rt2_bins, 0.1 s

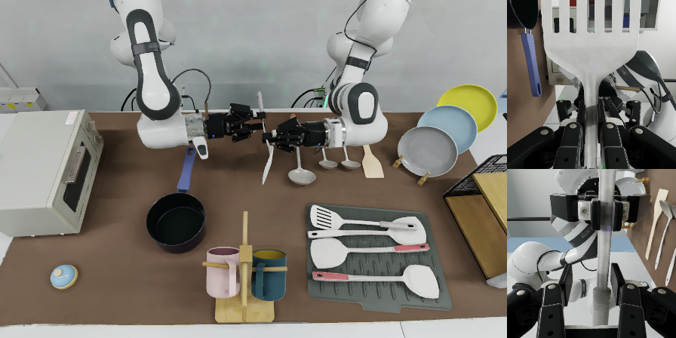R 438 7 252, -14 99 0, -1 0 -100, 42. L 493 19 240, 8 -100 -1, 1 0 100, 13. Camera 1056 -53 883, -58 4 -82, 3 100 2

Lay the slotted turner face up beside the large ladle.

0 128 128 128 128 127 128 135 128 128 128 128 128 128 254
